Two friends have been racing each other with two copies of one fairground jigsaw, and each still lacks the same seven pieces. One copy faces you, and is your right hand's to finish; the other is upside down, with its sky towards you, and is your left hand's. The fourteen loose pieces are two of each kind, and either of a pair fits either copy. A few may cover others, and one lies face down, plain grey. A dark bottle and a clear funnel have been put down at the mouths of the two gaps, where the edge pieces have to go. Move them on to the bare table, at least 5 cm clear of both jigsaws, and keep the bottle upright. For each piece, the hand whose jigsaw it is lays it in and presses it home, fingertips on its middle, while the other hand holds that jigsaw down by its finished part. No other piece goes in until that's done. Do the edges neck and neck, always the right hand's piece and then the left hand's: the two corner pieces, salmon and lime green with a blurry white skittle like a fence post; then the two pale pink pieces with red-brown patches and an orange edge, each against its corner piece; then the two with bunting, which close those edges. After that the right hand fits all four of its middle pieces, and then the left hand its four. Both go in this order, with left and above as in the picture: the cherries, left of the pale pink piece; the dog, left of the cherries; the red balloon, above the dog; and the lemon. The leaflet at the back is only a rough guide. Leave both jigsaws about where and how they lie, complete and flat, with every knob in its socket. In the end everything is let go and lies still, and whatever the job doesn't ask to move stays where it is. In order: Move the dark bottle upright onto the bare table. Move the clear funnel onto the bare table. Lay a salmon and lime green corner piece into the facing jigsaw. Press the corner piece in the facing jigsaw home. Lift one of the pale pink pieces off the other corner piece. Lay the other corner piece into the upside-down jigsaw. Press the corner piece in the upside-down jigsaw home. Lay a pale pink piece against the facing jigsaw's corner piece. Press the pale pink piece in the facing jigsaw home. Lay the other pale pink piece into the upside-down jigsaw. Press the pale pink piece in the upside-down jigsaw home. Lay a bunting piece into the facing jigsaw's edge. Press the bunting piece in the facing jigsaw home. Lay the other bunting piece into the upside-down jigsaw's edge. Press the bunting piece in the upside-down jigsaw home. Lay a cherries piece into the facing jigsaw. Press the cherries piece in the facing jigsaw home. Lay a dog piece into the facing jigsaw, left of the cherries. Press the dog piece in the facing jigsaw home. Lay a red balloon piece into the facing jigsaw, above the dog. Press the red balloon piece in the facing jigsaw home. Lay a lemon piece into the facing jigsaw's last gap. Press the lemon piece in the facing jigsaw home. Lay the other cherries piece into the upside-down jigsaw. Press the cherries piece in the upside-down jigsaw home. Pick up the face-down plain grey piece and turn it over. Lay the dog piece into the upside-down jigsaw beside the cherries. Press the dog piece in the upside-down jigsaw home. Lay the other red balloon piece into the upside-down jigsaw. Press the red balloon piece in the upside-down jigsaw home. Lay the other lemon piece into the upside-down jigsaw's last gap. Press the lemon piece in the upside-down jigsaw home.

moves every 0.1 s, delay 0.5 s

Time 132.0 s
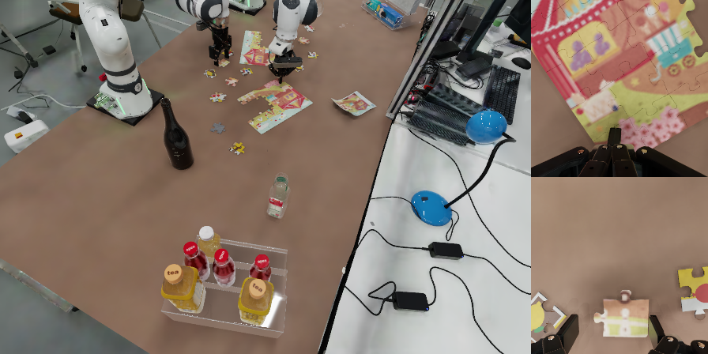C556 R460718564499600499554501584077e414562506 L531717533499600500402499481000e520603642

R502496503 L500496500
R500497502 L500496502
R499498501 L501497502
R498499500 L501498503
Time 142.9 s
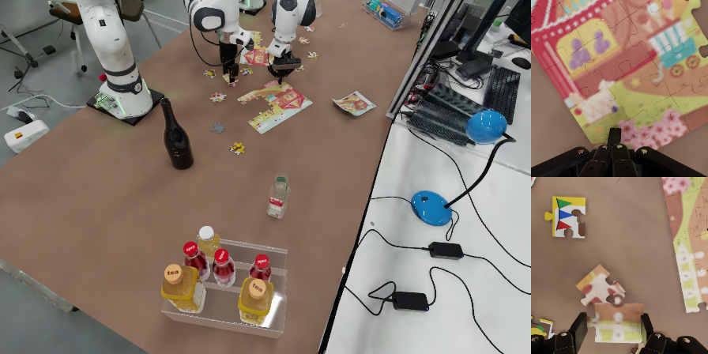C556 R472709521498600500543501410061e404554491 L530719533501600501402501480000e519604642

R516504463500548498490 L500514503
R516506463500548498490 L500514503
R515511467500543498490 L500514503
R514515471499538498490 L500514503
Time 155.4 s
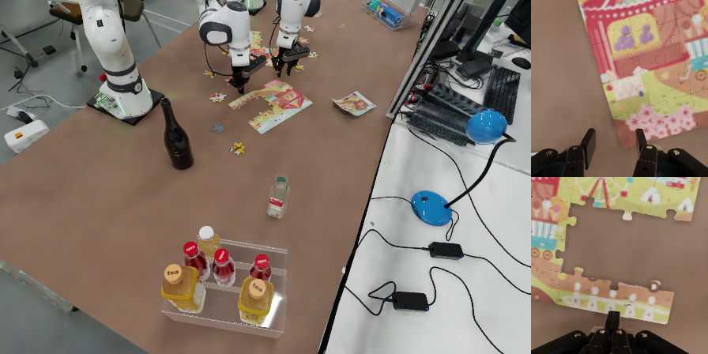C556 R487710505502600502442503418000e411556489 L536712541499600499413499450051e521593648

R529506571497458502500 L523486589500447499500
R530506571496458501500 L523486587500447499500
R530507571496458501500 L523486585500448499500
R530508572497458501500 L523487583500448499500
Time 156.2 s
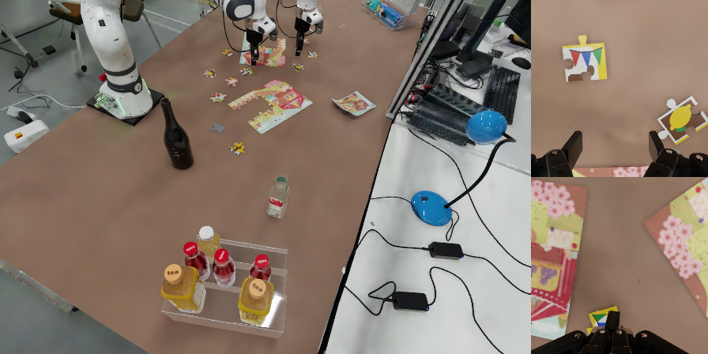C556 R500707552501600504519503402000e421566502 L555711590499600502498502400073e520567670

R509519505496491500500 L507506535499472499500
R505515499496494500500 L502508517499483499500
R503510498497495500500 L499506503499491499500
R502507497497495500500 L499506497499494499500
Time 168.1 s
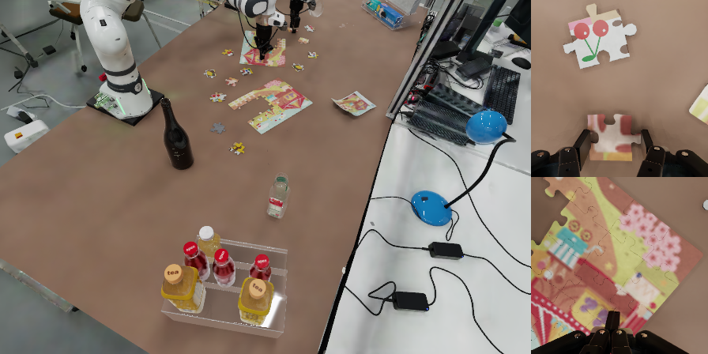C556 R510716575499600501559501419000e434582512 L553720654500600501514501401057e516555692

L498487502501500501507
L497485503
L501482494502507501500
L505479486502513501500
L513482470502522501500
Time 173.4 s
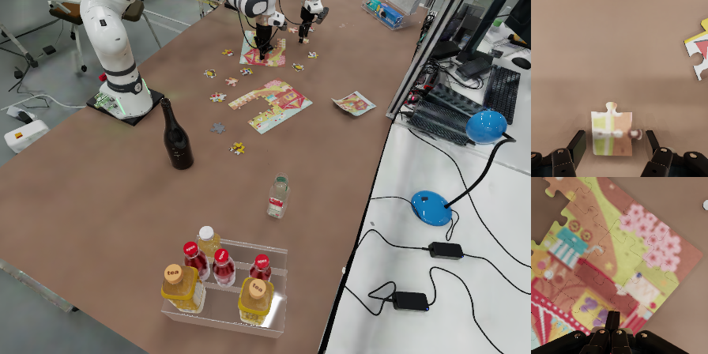C556 R510716575499600501559501419000e434581512 L566718628500600502458501409067e522561682

L501507497
L501507497
L501507497
L501505497
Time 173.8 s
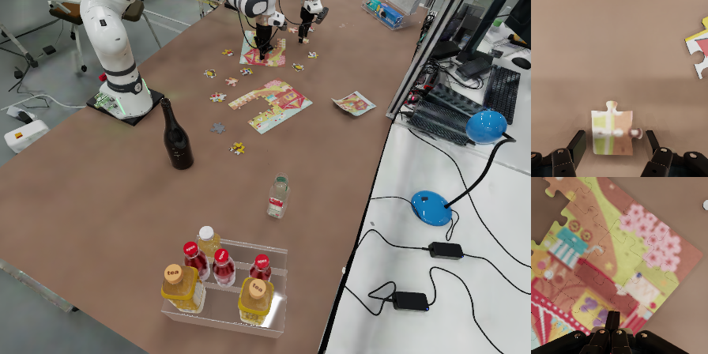C556 R510716575499600501559501419000e434581512 L565719628500600501458501409067e522561682

L502503497
L502501497
L502499497
L502499498
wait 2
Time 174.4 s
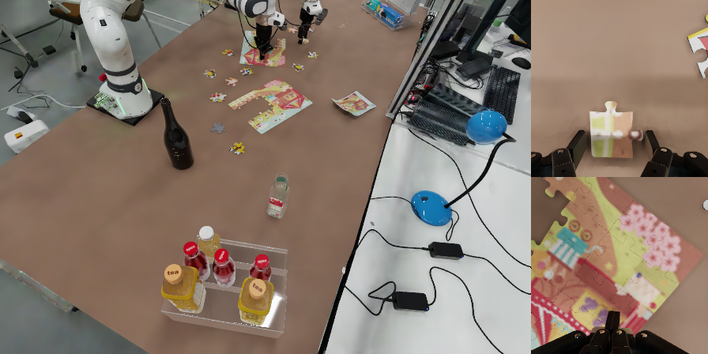C556 R510716575499600501559501419000e434581512 L565720628500600501458501409067e523562681

hold
hold
L499500501501500500493
L499500501501500500493
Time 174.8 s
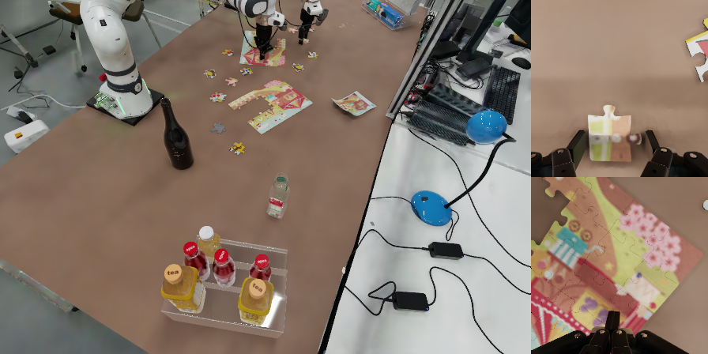C556 R510716575499600501559501419000e434581512 L566720628500600501458501409067e524562681

L500500501501500500494
L500500503
L501500503501500500495
L500500503500500500495
L500500503500500500489
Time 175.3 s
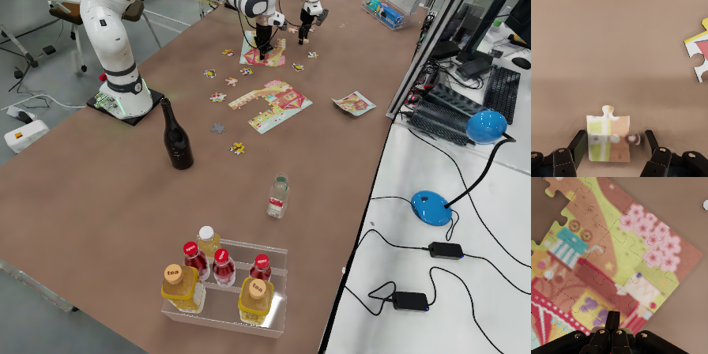C556 R510716575499600501559501419000e434581512 L566720627500600501458501409062e524562681

L500501504501500501493
L500501504501500501493
L500501504501500501493
L500501504
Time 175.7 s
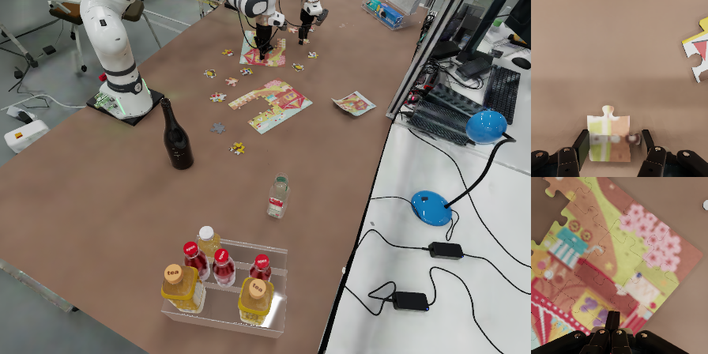C556 R510716575499600501559501419000e434581512 L566720627501600501458501409057e523562681

L500501504
L500501504
L500501504
L500501503
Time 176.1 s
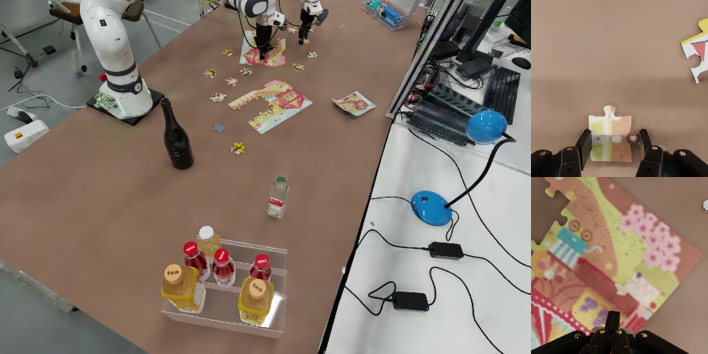C556 R510716575499600501559501419000e434581512 L566720627501600501458501409054e523562681

L500501503
L500501503
L500501503
R500502500 L499499503500500500460
R500504500 L499497503
R500507500 L499492503
R500509500 L499488503500501500490
R501508501 L496481504500509500490
R502508501 L492474503499518500490
R503507501 L481471505499529500490
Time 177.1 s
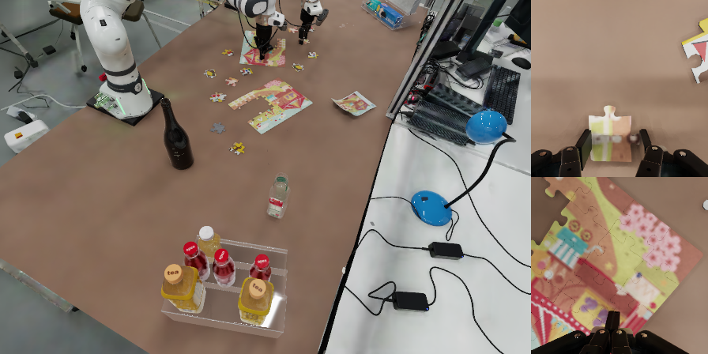C556 R509716575499600501559501419000e434581512 L566720627501600501458501409054e523562681

R503508502 L470471508498537500490
R503508502 L461476513498542500490
R503508502 L456480516498545500490
R503509502 L455484518498546500490
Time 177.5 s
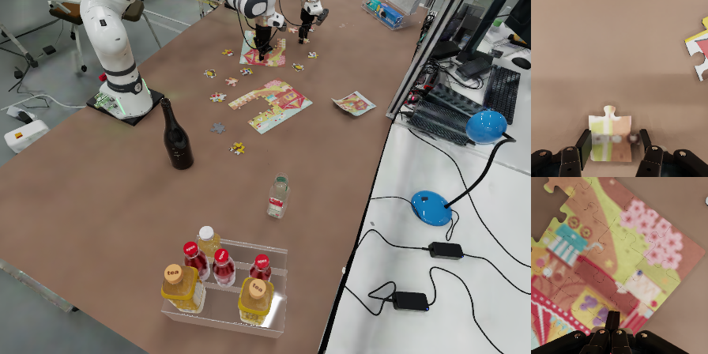C556 R509717574499600501559501419000e434581512 L566719628500600503455502411054e522561682

R503509502 L456487517497547499490
R503508501 L459490516497547499490
R503507501 L461492515496546498490
R503505501 L466494513496540498490
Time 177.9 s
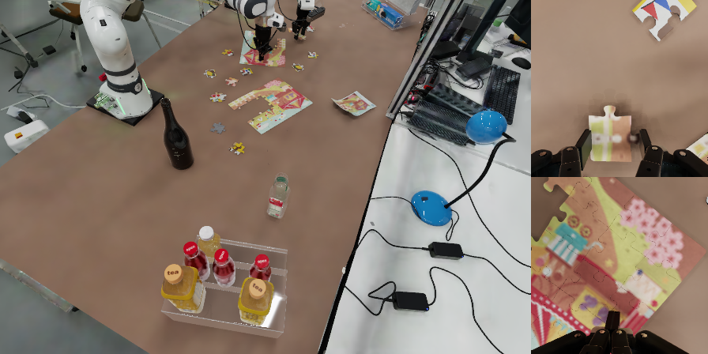C556 R509717574499600501559501419000e434582512 L558714629500600503427502431054e518558686

R503505501 L470496511496534498490
R503506500 L481499507496523498490
R502508500 L489502504496514498490
R502509499 L496504501496508498490
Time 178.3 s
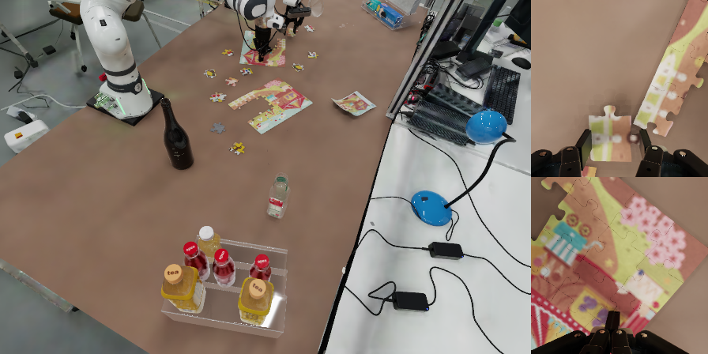C556 R508718574499600501559501419000e434582512 L544713634498600504404500471054e513555690

R501510499 L499505498496505498490
R501511499 L500506497496503498490
R500513498 L500506496496502499490
R500513498 L498506495496501499490
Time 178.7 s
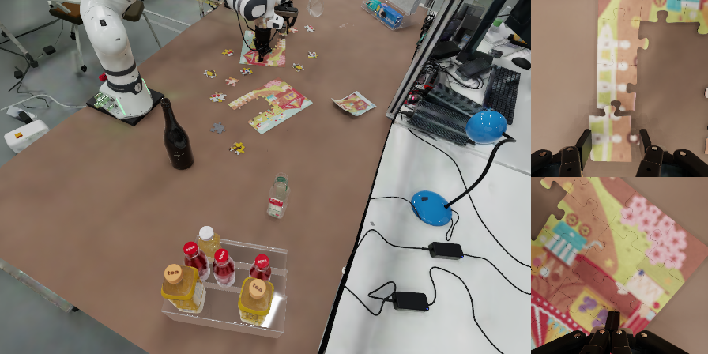C556 R508719574499600501559501419000e434582512 L535715638499600504400499502054e510553692

R500513498 L497504495496500499490
R500513498 L497503494497500499490
R500513498 L497502493497500499490
R500513498 L497501492496501499490
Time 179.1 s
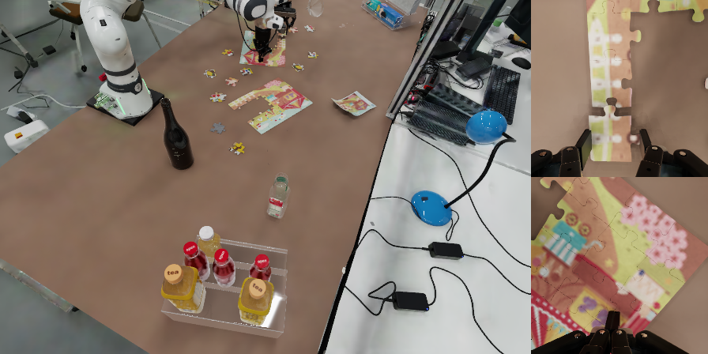C556 R508719574499600501559501419000e434582513 L535716638500600503400500506054e511554691

R500513498 L497500491496501500490
R500513498 L497499492496500500490
R500513498 L497499492496500500490
R500513498 L498498492496500499490
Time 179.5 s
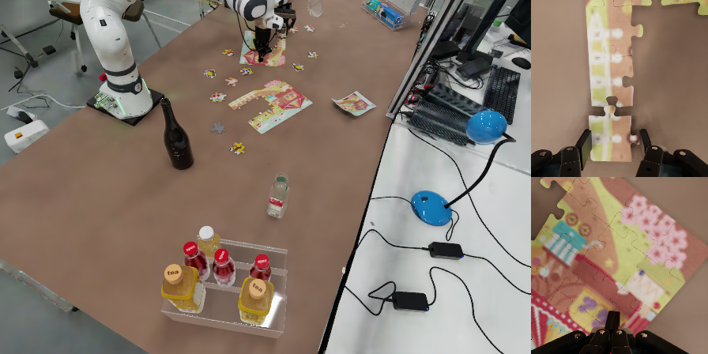C556 R508719574499600501559501419000e434582512 L536718639501600503400500506054e512555690

R500513498 L498498492496500499490
R500513498 L497498494
R500513498 L497499497
R500513498 L497499499
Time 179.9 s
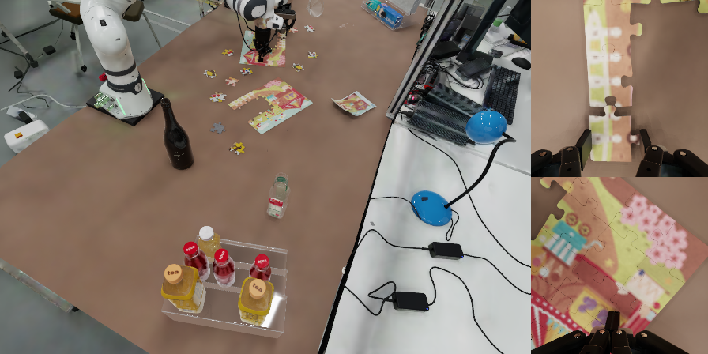C556 R508719574499600501559501419000e434582512 L535719639501600503400500506054e513555689

R500513498 L498500500
R500513498
R500513498
R500513498
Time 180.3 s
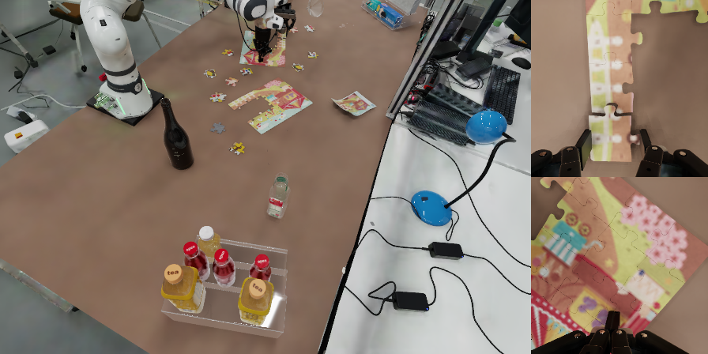C556 R508719574499600501559501419000e434582512 L535718637501600500400501506054e513555689

R500513498
R500513498
R500513498
R500513498
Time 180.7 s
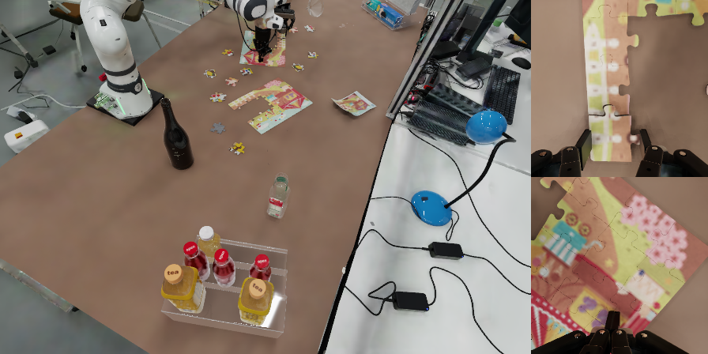C556 R508719574499600501559501419000e434582512 L534718637501600500400501506054e513555689

R500513498 L501501500
R500513498 L502503500
R500513498 L502503500
R500513498 L501503500
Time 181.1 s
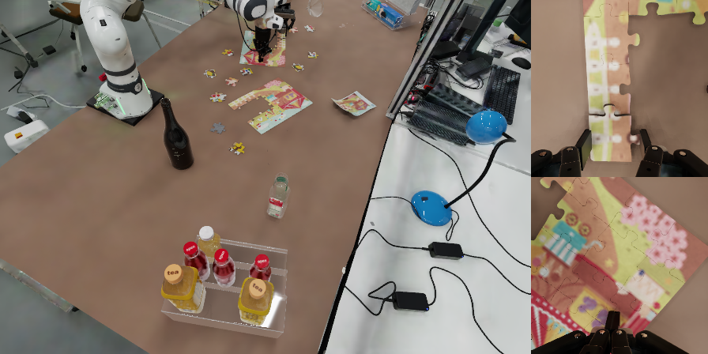C556 R508719574499600501559501419000e434582512 L535718637501600500400501506054e513555689

R500513498 L500503499
R500513498 L499502499
R500513498 L499502499
R500513498
R500513498
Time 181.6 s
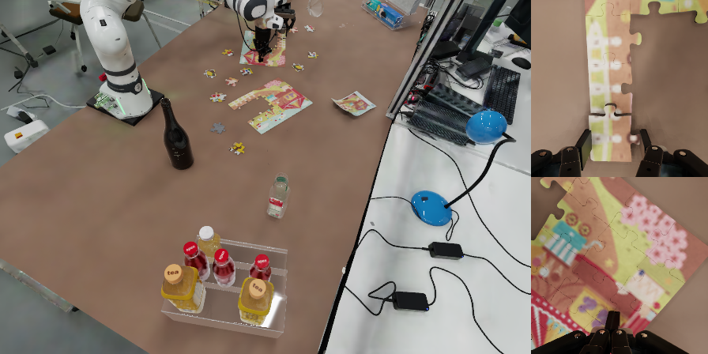C556 R508719574499600501559501419000e434582512 L535719637502600500400502506054e513555689

R500513498
R500513498
R500513498 L501500499
R500513498 L501500499
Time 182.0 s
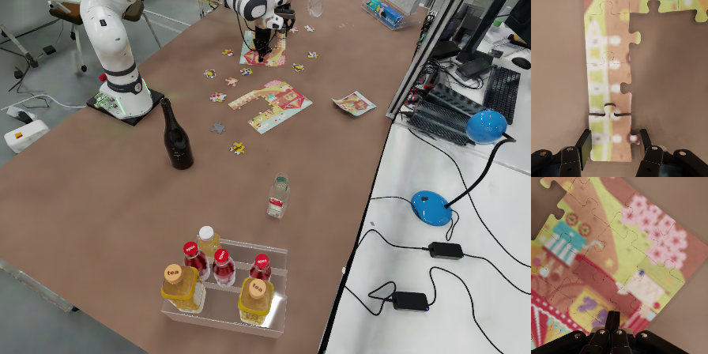C556 R508719574499600501559501419000e434582512 L535719638502600500400502506054e513555689

R500513498
R500513498
R500513498
R500513498
R500513498
R500513498 L501500500501500501514
R500513498
R500513498
R500513498 L500500501501500501496
R500513498 L500500502501501500488
R500513498 L501500503501501500488
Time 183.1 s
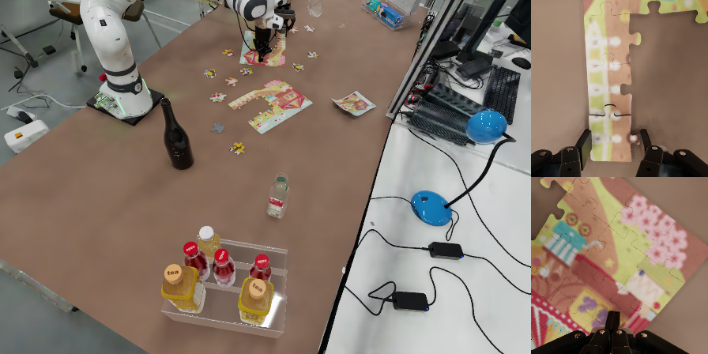C556 R508719574499600501559501419000e434582512 L535719637501600500400501506054e513555688

R500513498 L501499503
R500513498 L501499502
R500513498
R500513498
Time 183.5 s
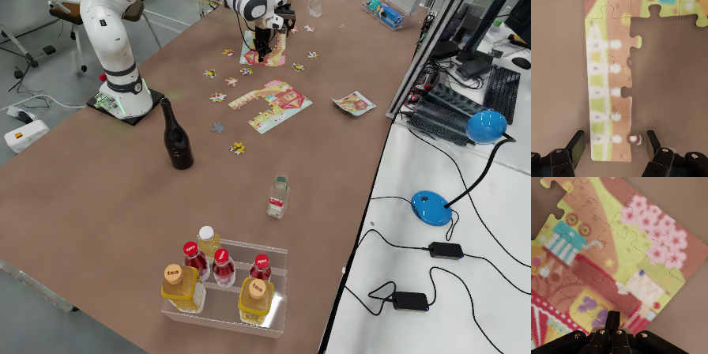C556 R508719574499600501559501419000e434582512 L535719637501600499400501505064e514556688

R500513498
R500513498
R500513498 L500496500500500500505
R500513498 L500492500500500500505
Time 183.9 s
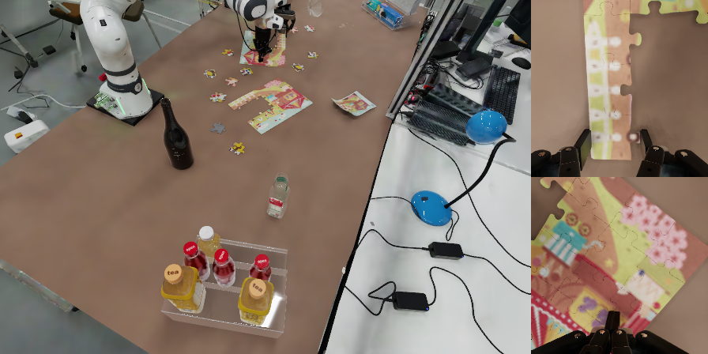C556 R508719574499600501559501419000e434582512 L535719637501600500400501506056e514556688

R500513498 L502490500500500500460
R500513498 L504488500500500500460
R500513498 L504491500500500499460
R500513498 L503494501499500499460
R500513498 L502497501499499499460
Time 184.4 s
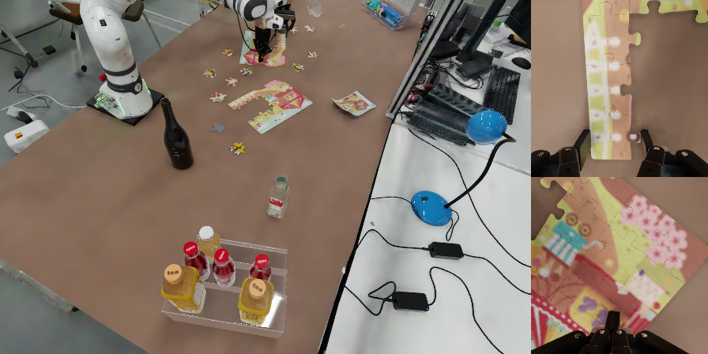C556 R508719574499600501559501419000e434582512 L535719637501600501400501506059e514555688

R500513498 L501499502500499499470
R500513498 L501501501500500499479
R500513498 L500502501500500499489
R500513498 L500503501
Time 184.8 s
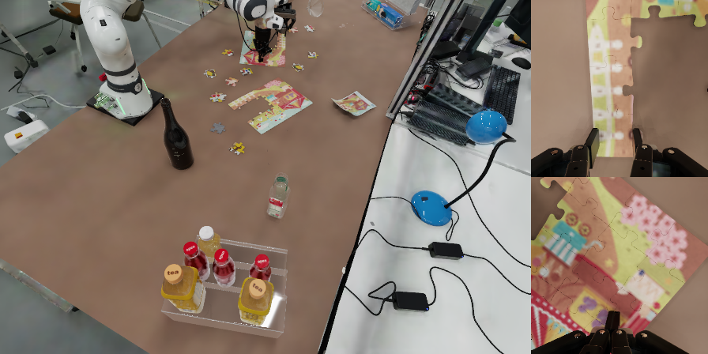C556 R508719574499600501559501419000e434582512 L536717637500600501400500507035e513555690

R500513498 L500504501
R500513498 L500504501
R500513498 L499505500
R500513498 L498506500
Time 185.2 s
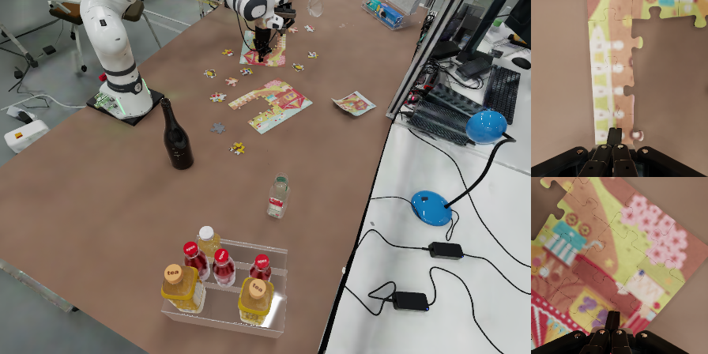C556 R508719574499600501559501419000e434582512 L536717637501600501400501507001e512555690

R500513498 L497506499
R500513498 L497506499
R500513498 L496506498
R500513498 L496507498
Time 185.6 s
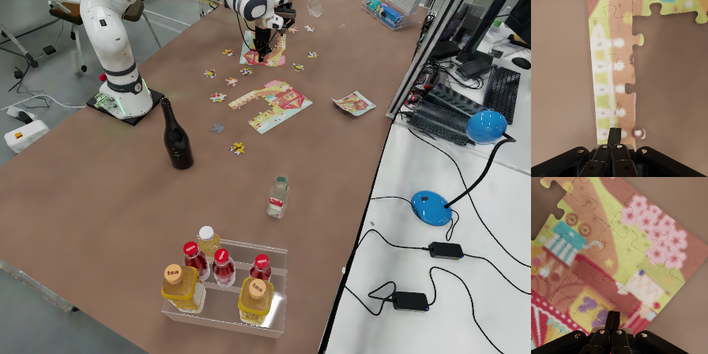C556 R508719574499600501559501419000e434582512 L537717637501600501400501508000e513555690

R500513498 L496508498498498500500
R500513498 L495509498498498500500
R500513498 L495510498498498500500
R500513498 L495509498498498500500
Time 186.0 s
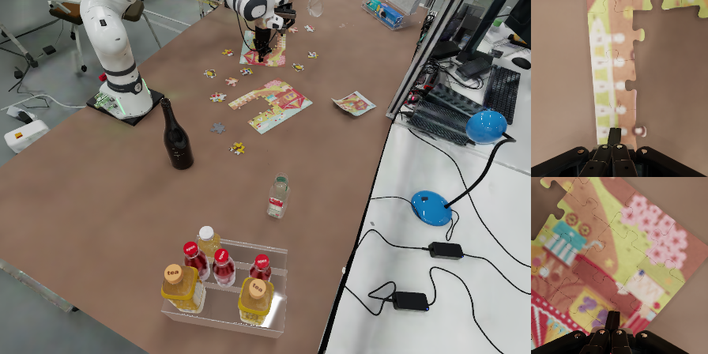C556 R508719574499600501559501419000e434582512 L537718638501600502400501508000e513555690

R500513498 L495509498498497500500
R500513498 L495509498498497500500
R500513498 L495509498498498500500
R500513498 L495509498498498501500
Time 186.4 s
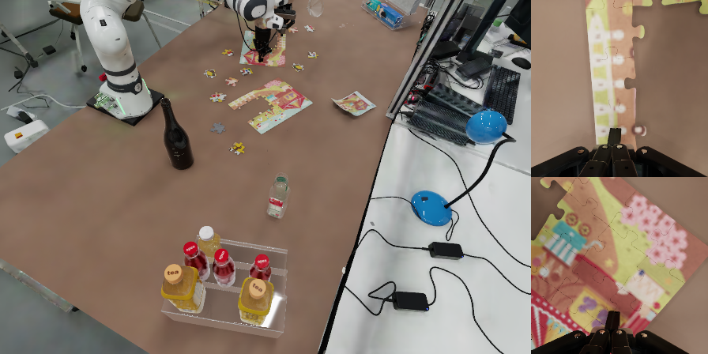C556 R508719574499600501559501419000e434582512 L537719639501600502400501508000e514555689

R500513498 L495509498498498501500
R500513498 L495509498498498501500
R500513498 L495509498498498501500
R500504499 L497502499498498501500
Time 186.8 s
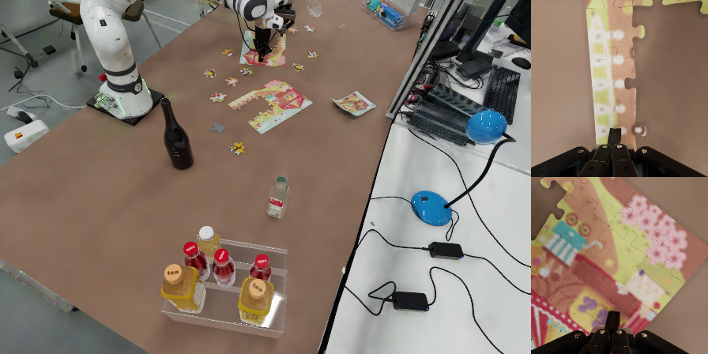C556 R508719574499600501559501419000e434582512 L537719639502600502400501508000e514555689

R500495500 L500495500498498501500
R500491500 L500490501498498501500
R500486500 L500485501
R494477492499507500540 L499476493499498499500
R487470484499514501540 L498469485499497499500
R472471466499522501540 L497469465499496499500
R461474450499529502540 L497473447499496499500
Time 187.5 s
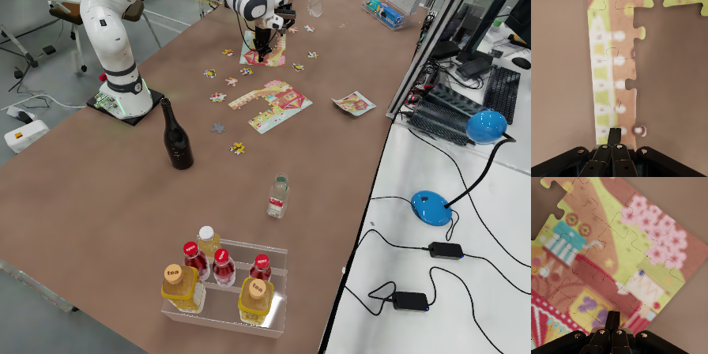C556 R508719574499600501559501419000e434582512 L537718638501600501400500507000e513555690

R452481438499533501540 L496483433500495499500
R447486433500535500539 L494492424500493500500
R444490432500536500530 L492501419501493500500
R443491433500536500521 L492508418501492501500
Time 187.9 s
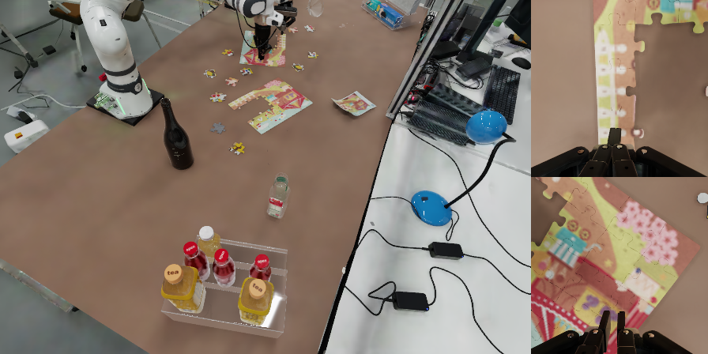C556 R507713573500600502550501413020e431577510 L536712634500600501400500504000e510553692

R445494436500536500512 L493512417501492501500
R447496439501536499500 L495513417501492501500
R455503450501531499500 L497514417501492500500
R463509460501527499500 L498514417502492500500
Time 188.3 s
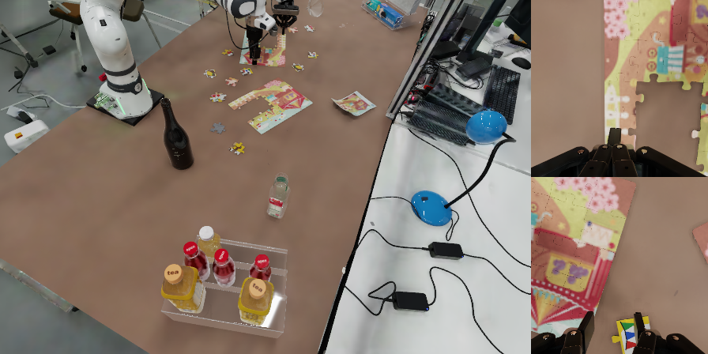C556 R497711558499600501522501403051e423568505 L536705617502600499400502502000e508554690

R477511477501518499500 L499514416502492499500
R489511490501510499500 L499514415502492499500
R497509499501505500500 L500515415501492498500
R502508502 L500516415501492498500
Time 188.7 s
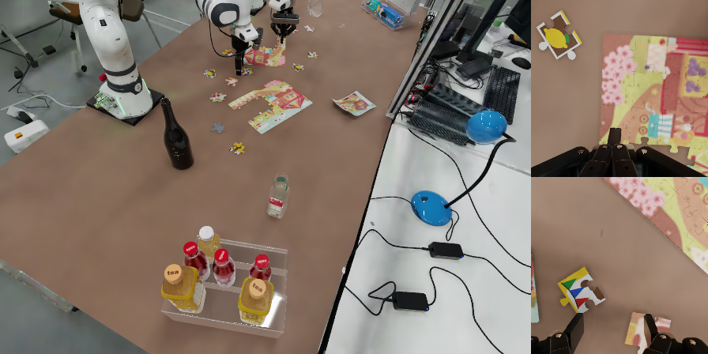C556 R482712539499600500486500401068e414560499 L533705593501600499400500497000e514560679

R505508503 L501518415501492498500
R505508503 L501519415501492498500
R505507504 L502524424501492497500
R506505504 L502528432501493497500
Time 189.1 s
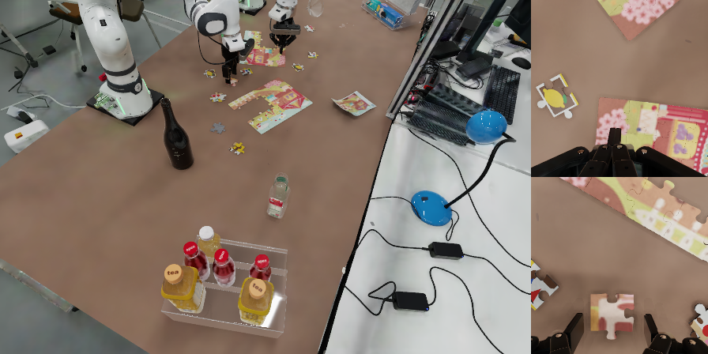C556 R473715530500600500469500405068e411558496 L531704570499600500400499491000e518569666

R506503504 L503532452501495497500
R506502504 L504533468501496497500
R506501504 L505530481501497496500
R506501504 L505525489501497496500
